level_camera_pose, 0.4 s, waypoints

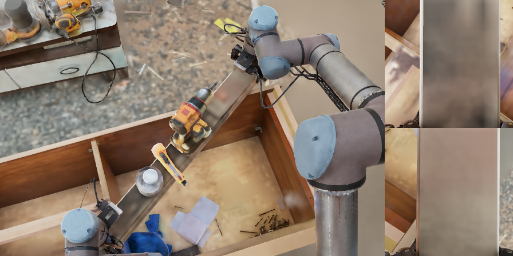R 190 1211 758, -1 100 5, -78 -4 62, 78. L -251 1234 203, 0 100 4, 78 3 -63, 78. Camera 1641, 0 91 42, 100 0 0
R547803439499600505422496562078 L437809301500600504578503437078

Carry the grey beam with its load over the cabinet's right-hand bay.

R548803439499600504422497562068 L437808300499600505578504437067
